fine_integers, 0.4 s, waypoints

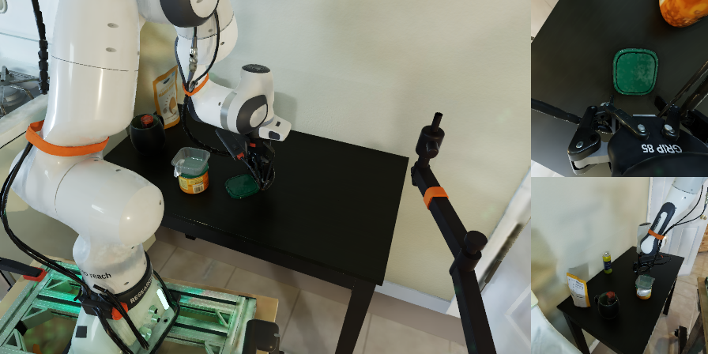R 480 -151 16, -3 1 -100, 80 60 -2, 87. Camera -369 -355 792, 73 15 -66, 21 -98 1
48037,-15131,1563,-13850,-27901,78,8742

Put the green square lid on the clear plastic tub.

46282,-13150,248,-13420,-28341,19,8755
